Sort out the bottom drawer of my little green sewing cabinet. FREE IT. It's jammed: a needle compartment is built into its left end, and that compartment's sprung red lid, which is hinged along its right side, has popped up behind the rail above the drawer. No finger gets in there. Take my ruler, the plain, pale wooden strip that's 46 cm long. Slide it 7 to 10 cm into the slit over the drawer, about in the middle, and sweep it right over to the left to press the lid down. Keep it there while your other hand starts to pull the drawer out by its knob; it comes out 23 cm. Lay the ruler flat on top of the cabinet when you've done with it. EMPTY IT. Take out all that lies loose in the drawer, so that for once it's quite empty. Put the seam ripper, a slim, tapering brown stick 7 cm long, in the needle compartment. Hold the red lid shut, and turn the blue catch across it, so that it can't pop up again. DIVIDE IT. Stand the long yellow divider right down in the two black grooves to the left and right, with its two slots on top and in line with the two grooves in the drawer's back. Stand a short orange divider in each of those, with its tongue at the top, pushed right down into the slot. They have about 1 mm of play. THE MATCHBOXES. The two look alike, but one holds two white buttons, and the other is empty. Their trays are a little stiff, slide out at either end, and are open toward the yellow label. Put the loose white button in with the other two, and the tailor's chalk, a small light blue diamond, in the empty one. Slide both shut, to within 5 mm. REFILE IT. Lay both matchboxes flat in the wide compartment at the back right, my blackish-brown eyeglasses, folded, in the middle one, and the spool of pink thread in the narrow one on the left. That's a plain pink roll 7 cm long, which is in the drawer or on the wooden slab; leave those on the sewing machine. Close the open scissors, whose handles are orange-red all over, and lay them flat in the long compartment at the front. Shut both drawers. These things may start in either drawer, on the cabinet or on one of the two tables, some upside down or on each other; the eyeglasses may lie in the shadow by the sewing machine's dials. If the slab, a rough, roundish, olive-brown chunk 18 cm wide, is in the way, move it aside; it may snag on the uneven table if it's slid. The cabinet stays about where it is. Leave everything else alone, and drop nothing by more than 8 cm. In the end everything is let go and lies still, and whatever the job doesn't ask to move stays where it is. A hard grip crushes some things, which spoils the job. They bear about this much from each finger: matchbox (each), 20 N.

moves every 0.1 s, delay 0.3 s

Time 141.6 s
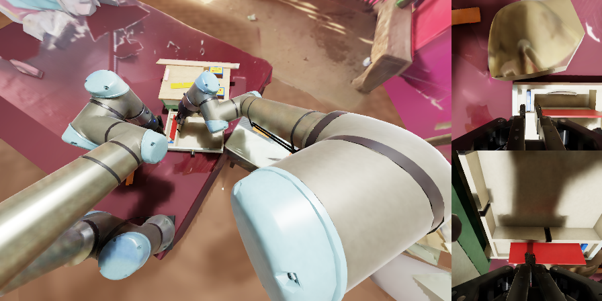C573 R438645340439579504495500400000 L427641313500600500505500600015

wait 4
R495503500
R490505500
R485507500
R484507500
R483508500
R483509500
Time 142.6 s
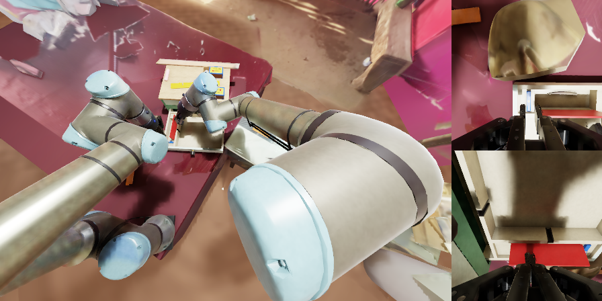C573 R435647340439579503494500400000 L427641313499600500505500600015

R484510500
R485511500
R487511500
R489510500
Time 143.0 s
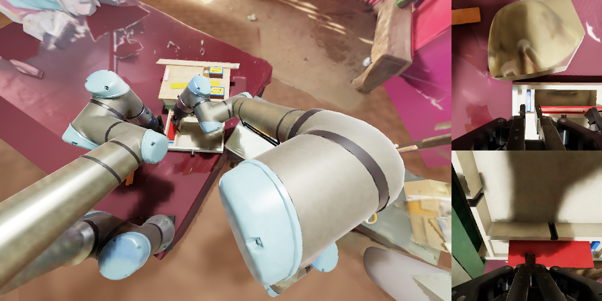C573 R430650341439579504494500400000 L427641313499600500505500600015

R493509499 L500507500
R495508499 L500515499
R498507499 L501526498
R499507499 L501532498
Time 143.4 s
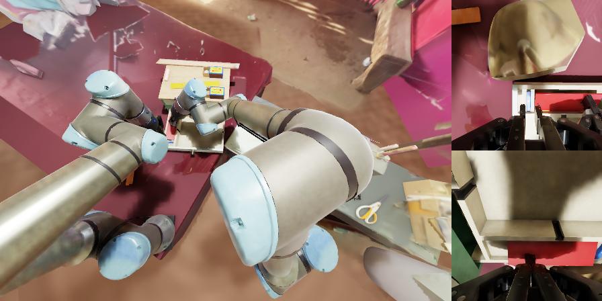C573 R426654341439579504494500400000 L428641313500600500505500600015

R499503499 L501528499
R499502499 L500521498
L500513498
L500513498
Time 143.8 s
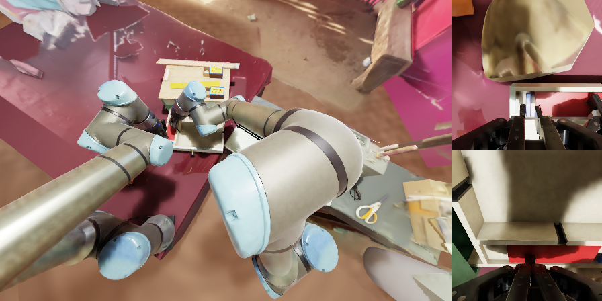C573 R426656341439579504494500400000 L428651313500600500506500600015

L500511499
L500510499
L499506499500492500500
L499503498500486500500
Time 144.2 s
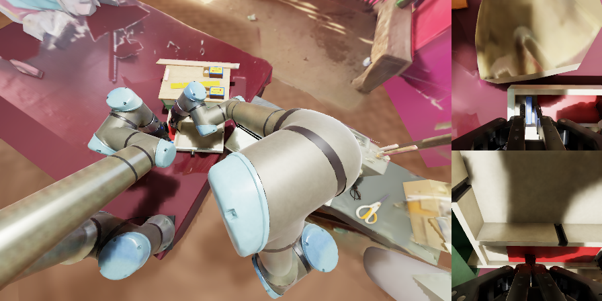C573 R426656341439579504494500400000 L428656313500600500506500600015

L499501498500470500500
L500501498499459500500
L500501499500449500500
L500501499500448500500
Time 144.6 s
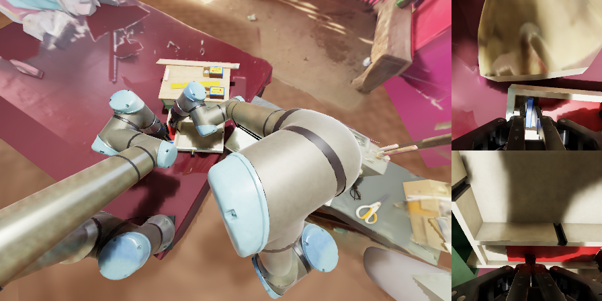C573 R425656341439579504494500400000 L428657313500600500489500599015

L499500500500447500500
L499500499500447500500
L499500499500447500500
L500500499500447500500
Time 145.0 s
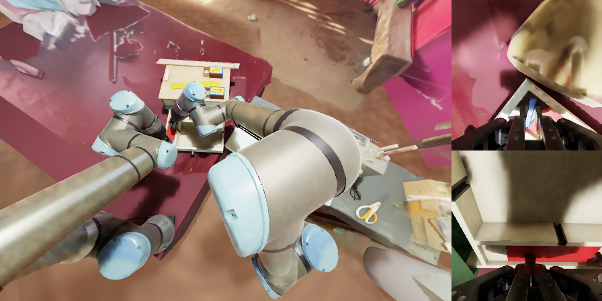C573 R425656341439579503494500400000 L428657313499600500430500572015

L500500499500453500500
L500500499500458500500
L500500499500471500500
L500500499500480500500
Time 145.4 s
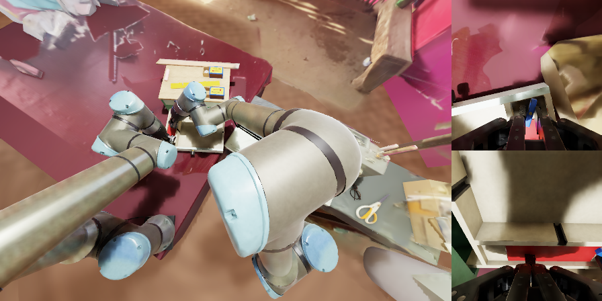C573 R425656341439579504494500400000 L428657313500600500401500513015

L500498499500496500500
L500496499500506500500
L500493499500510500500
L500491500500507500500
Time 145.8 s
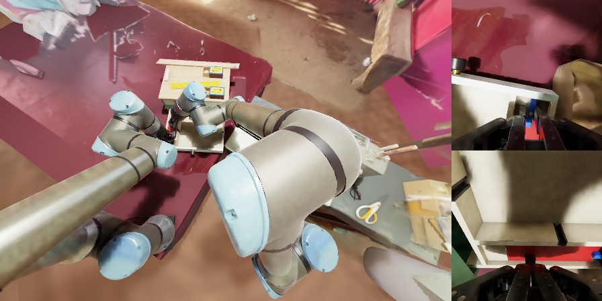C573 R425656341439579504494500400000 L428657313500600500401500485015

L500481500500503500500
L500472499500502500500
L500472500
L500479499
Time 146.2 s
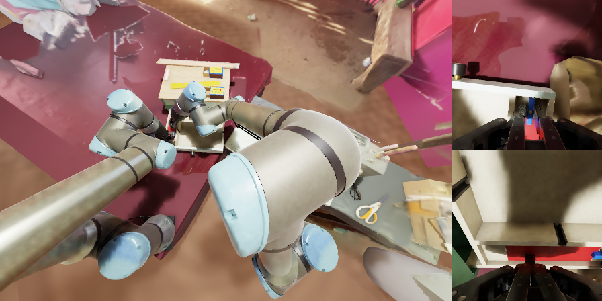C573 R425656341439579504494500400000 L428654312499600500400499495015

L500490500
L500495499
hold
hold
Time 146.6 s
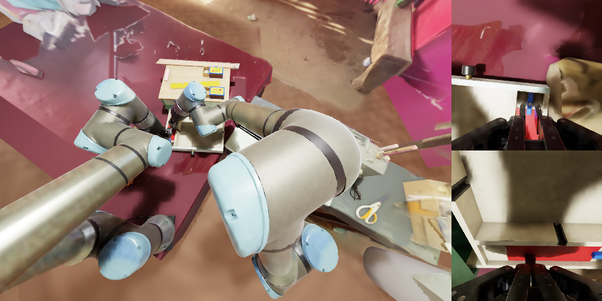C573 R425656341439579504494500400000 L428645312500600500400500496015

R500497500
R500493500
R507483499500500499500
R513473500500500498500
R538472499500500495500 L500491501500501500500
R557476499500500491500 L500483503500502500500
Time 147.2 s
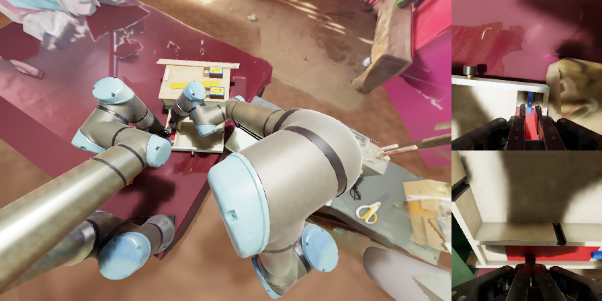C573 R426655341439579503495500400000 L428645312500600500400500496015

R572479498500500489500 L507475524500515499540
R572481497500500489500 L514476543500526500540
R573483497499500489500 L520477561500538500540
R573483497500500489500 L521481565500540500527
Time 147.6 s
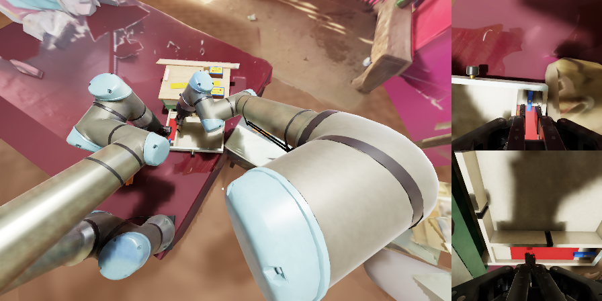C573 R440647340445584503495500400000 L428641313500600500400500499016

R573483498500500489500 L522482569500543500514
R573483497500500489500 L522483569500543500500
R573483497499500489500 L522483569500543500500
R573483497499500489500 L522483569500543500500
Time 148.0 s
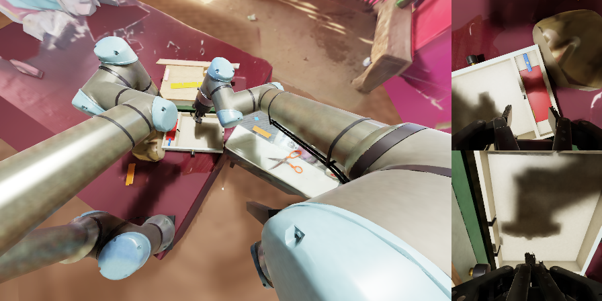C573 R470641338459591502495500400000 L436632338500600500413500549056

R573484497500500489500 L522484568500542500500
R573484497500500489500 L521485566500542500500
R574484496500500488500 L518491557500536500500
R574483496499500488500 L515496548500530500500
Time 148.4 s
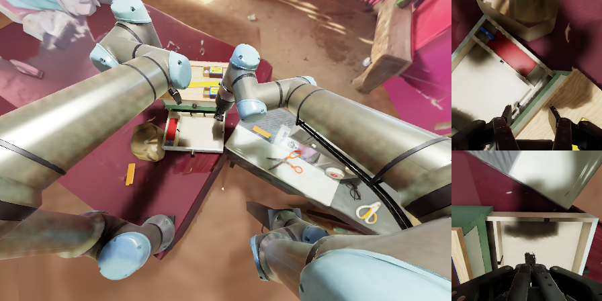C573 R496635337473596501495500400000 L445626363500600500451500587056

R573484496500500489500 L509506527500516500500
R572484496500500489500 L504513513500507500500
R565486497500500490500 L500511502
R557487497499500491500 L500506501
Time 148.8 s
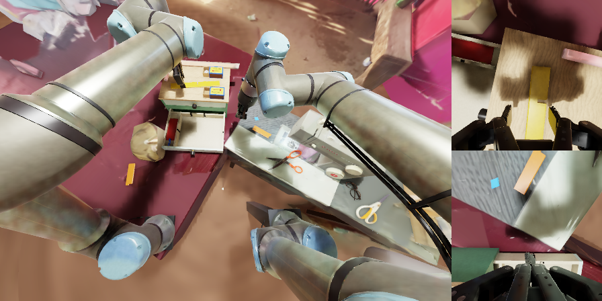C573 R520630336486599500495500400000 L450623379500600500486500599056

R539491498499500494500
R527492498500500496500
R512495500
R506497500
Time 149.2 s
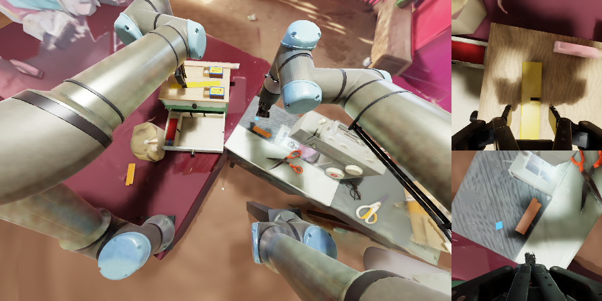C573 R544625335499600499495499400000 L451626381500600500489500599056

hold
hold
hold
hold
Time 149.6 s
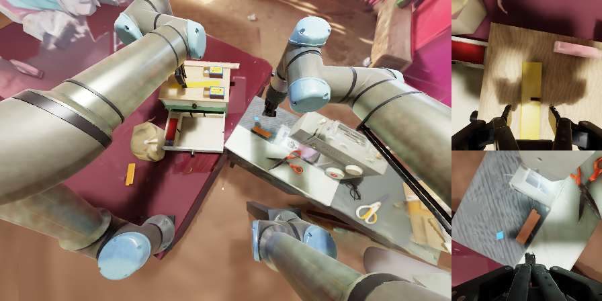C573 R547624335500600500495500400000 L451626381500600500489500599056

L499505501500502500500
L499510501
L499512500500502500500
L500511500
L500506500500501500460
L500503500499500500460
L500500500500500500460
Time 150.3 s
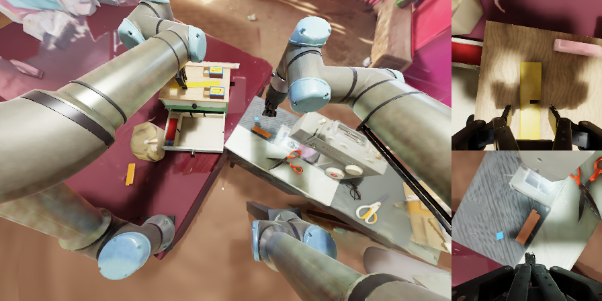C573 R547624335500600500495500400000 L451630381500600500492500600056

L500499500500500500462
L500499500500500500469
L500497499500500500469
L500497500500500500469
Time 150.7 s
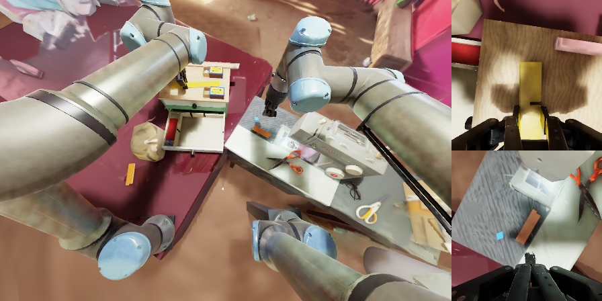C573 R547624335500600500495500400000 L451631381500600500492500600032

L500497500
L500498500
hold
hold
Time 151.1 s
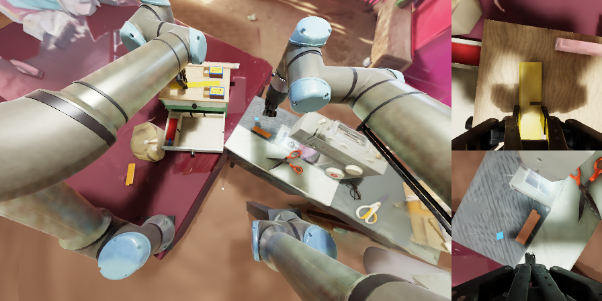C573 R547624335500600500495500400000 L451631381500600499492500600032

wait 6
L500496500
L500492500
L500485500
L500481500
R493501498500496502526 L503474488500510496490
